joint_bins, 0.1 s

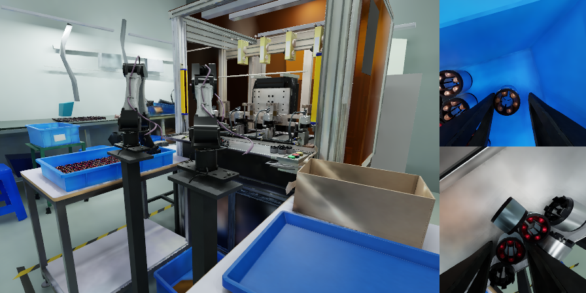R joints 48 147 127 -66 14 74, 371 117 151, 22 -12 -97, -45 -89 1, 49. L joints 51 124 39 6 22 61, 230 417 27, 39 -10 -91, -21 -98 1, 48. Camera -444 -705 376, 71 67 -21, 69 -73 0

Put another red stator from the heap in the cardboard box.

128 128 128 128 128 128 139 128 128 128 128 128 128 138
